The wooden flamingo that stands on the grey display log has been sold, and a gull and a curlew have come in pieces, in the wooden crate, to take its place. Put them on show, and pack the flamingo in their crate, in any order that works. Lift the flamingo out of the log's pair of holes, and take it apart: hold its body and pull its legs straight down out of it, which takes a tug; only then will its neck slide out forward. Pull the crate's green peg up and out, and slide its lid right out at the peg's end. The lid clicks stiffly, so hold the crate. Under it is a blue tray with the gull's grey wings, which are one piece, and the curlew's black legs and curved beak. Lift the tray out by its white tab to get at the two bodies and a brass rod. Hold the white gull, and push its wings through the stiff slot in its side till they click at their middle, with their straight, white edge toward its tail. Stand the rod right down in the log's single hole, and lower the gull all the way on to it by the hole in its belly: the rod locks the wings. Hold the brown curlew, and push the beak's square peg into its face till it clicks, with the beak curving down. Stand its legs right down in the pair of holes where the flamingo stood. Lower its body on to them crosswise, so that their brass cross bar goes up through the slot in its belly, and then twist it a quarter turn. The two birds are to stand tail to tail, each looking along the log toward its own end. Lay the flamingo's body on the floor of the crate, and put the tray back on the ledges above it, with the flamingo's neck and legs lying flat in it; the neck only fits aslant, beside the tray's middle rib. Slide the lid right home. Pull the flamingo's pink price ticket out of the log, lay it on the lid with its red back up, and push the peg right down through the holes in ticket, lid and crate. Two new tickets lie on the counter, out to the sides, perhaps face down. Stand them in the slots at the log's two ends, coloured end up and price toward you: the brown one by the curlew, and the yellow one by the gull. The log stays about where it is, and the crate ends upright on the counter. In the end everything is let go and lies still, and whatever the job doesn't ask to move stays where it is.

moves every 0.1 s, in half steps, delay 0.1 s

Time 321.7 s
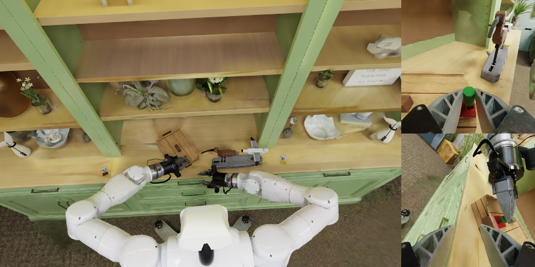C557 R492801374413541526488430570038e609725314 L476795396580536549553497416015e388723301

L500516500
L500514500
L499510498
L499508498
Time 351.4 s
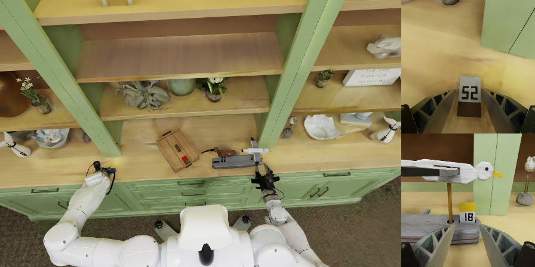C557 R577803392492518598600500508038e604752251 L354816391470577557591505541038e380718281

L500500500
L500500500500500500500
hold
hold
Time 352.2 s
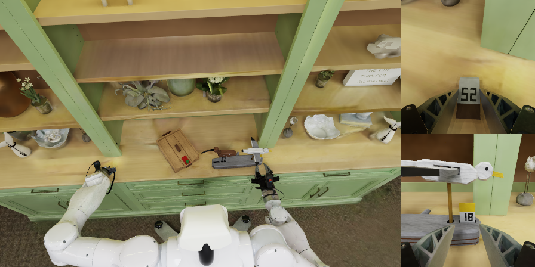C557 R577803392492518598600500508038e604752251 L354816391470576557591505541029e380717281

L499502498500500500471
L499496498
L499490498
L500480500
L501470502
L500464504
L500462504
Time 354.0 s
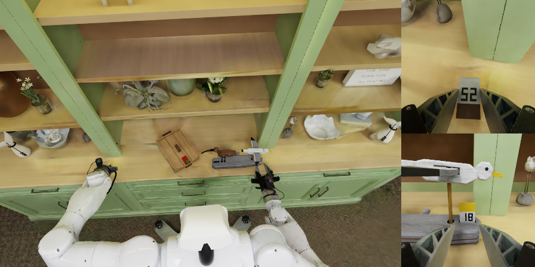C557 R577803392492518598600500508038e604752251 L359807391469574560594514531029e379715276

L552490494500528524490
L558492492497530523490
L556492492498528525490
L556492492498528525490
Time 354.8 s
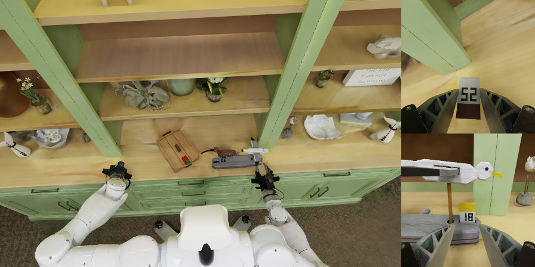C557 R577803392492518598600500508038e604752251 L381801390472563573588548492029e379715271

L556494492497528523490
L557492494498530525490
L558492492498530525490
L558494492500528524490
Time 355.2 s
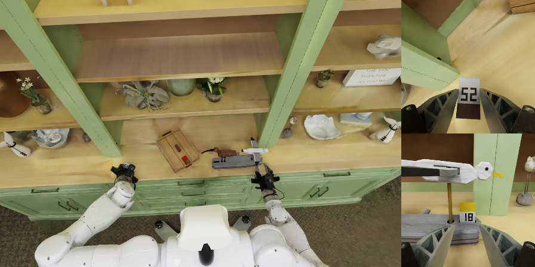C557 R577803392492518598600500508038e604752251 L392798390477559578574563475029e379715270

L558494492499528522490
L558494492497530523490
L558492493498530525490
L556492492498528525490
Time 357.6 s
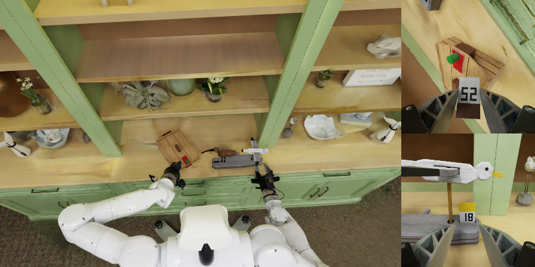C557 R577803392492518598600500508038e604752251 L463789386510567573441564450029e387719300

L572508505488516521490
L571502507490516518490e556506576
L569504508491516519490e563508571
L574506508492516521490
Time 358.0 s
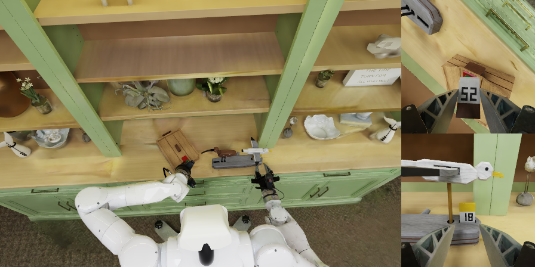C557 R577803392492518598600500508038e604752251 L475790387507574567429551451029e397719315

L568504509495514518490
L564506511497516519490
L567512512497520523490
L552508509499516518490
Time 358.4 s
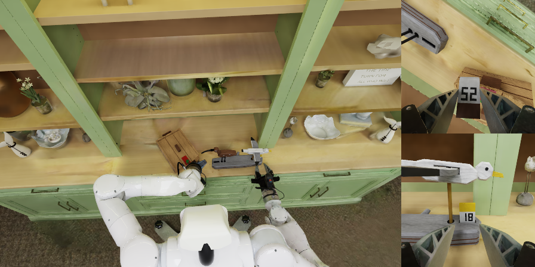C557 R577803392492518598600500508038e604752251 L490792389503578563416536460029e412717328

L551510512506516517490e567474538
L557516518509520525490e581470538
L567516522512526527490
L564516521514526527490
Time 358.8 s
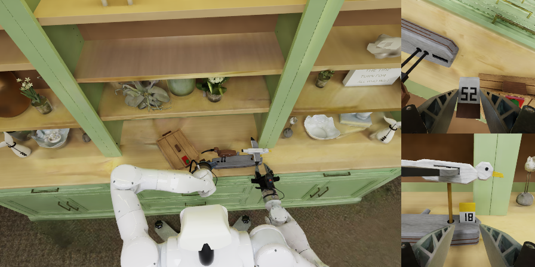C557 R577803392492518598600500508038e604752251 L501794393501574567407525473029e426714336

L538514511507516516490
L532512508507514515490e550482513
L532512512508514514490e553478511
L536510512508514514490
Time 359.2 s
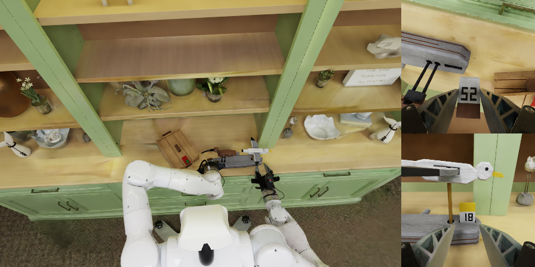C557 R577803392492518598600500508038e604752251 L508796395500571571403517484029e436712339

L521508508505508511490
L519506507504508509490
L516506506504508509490
L516506506505506506490
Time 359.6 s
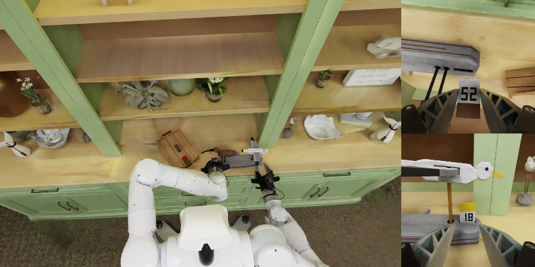C557 R577803392492518598600500508038e604752251 L513797397500568573401510491029e443711340

L515506504503506507490e529484500
L511506504502506505490e527482501
L512500508504506505490
L511504506502504505490
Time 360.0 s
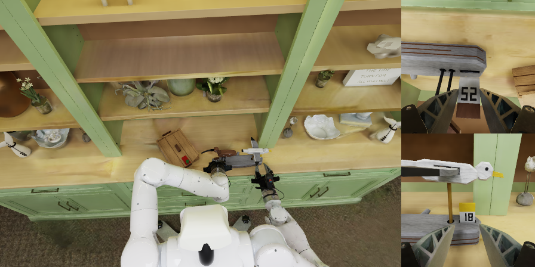C557 R577803392492518598600500508038e604752251 L516798398501566575400507495029e448709340

L510504502502504505490
L503504501
hold
hold
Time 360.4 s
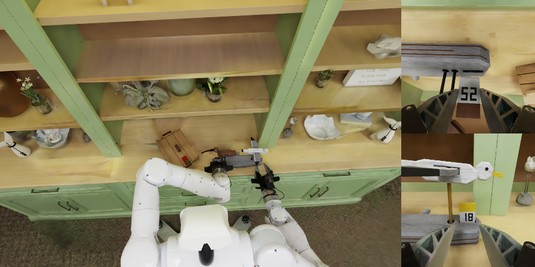C557 R577803392492518598600500508038e604752251 L517798398501565576400505497029e450709340

hold
L499502503
L497502503
L495502504
L494502507503500501490
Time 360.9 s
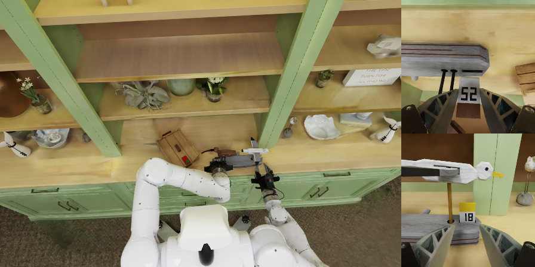C557 R577803392492518598600500508038e604752251 L517798399501565576400504497029e450709340

L496506506
L498510501
L500510500e509494500
L500510500e511492500
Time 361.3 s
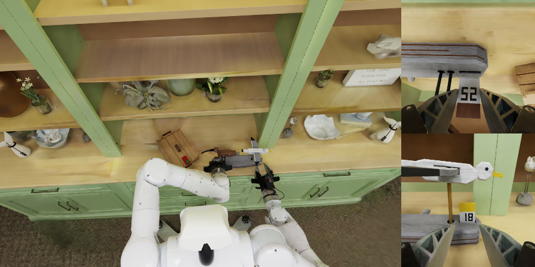C557 R577803392492518598600500508038e604752251 L516800399500564577400504497029e450709340

L501508502
L500510500
L502510499
L502510499
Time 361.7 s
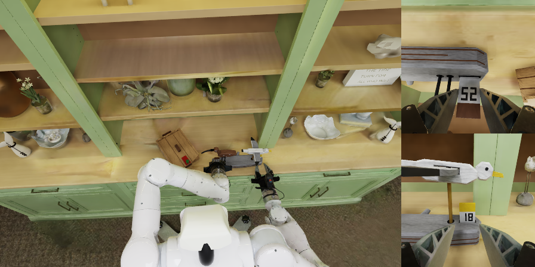C557 R577803392492518598600500508038e604752251 L516801399500564577400504497029e452709340

L503512501
L500516500
L500514500
L502512499
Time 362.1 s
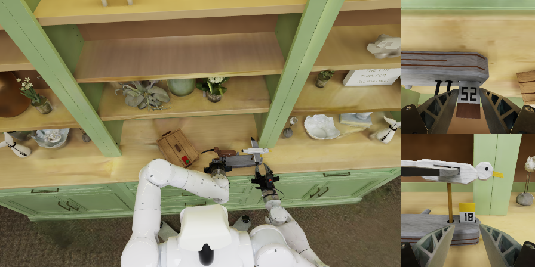C557 R577803392492518598600500508038e604752251 L516804400500564577400504497029e452710340

L502506499
hold
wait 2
L502500499500500500514
L502500499500500500510
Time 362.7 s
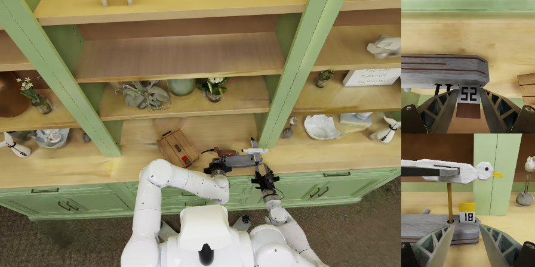C557 R577803392492518598600500508038e604752251 L516805400500564577400504497029e453711340

L500500500500500500508
hold
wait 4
L500492489
L499484478
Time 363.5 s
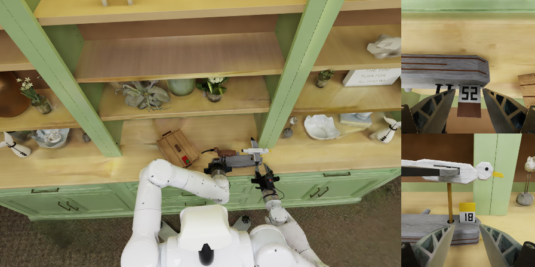C557 R577803392492518598600500508038e604752251 L516804399500564577400504497038e453711340

L500468467
L502458460
L505446452
L503440448
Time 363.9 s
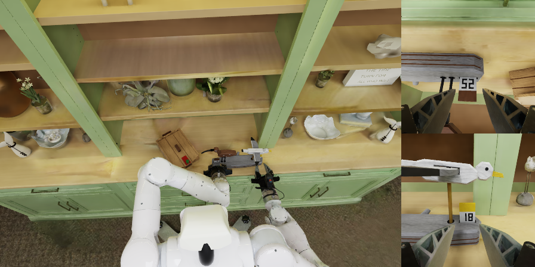C557 R577803392492518598600500508038e604752251 L515798392500564577400503497038e452706340

L504440454e508436490
L503448463e512434488
L506458475
L505470482
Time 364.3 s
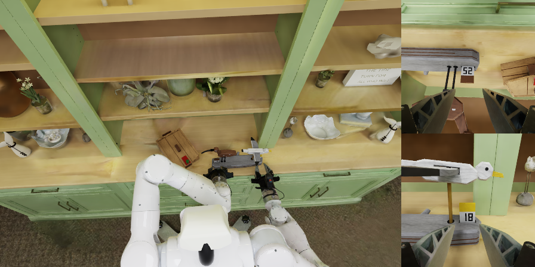C557 R577803392492518598600500508038e604752251 L515788384500564577400504497038e453696338

L504486489
L503494497e506484495
Le506486495
hold
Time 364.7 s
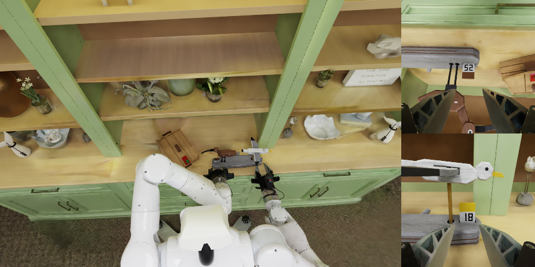C557 R577803392492518598600500508038e604752251 L516785382500564577400504497038e454692337

hold
hold
hold
hold
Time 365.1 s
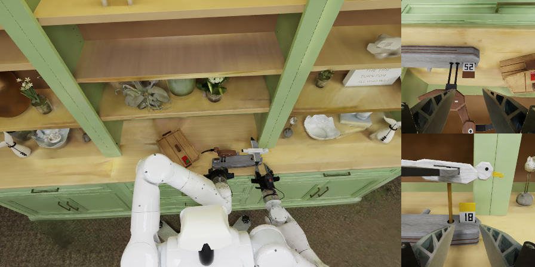C557 R577803392492518598600500508038e604752251 L516785382500564577400504497038e454692337

hold
hold
hold
hold
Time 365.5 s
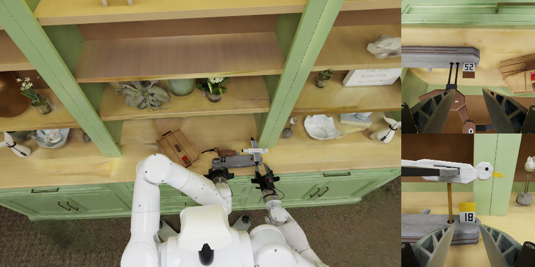C557 R577803392492518598600500508038e604752251 L516785382500564577400504497038e454692337

hold
hold
hold
hold
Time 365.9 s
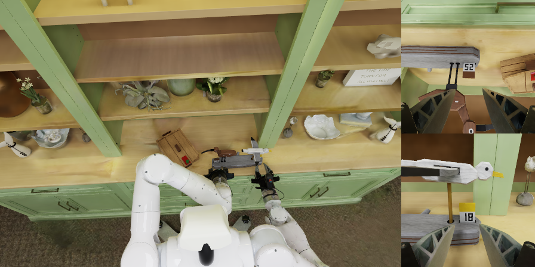C557 R577803392492518598600500508038e604752251 L516785382500564577400504497038e454692337

done
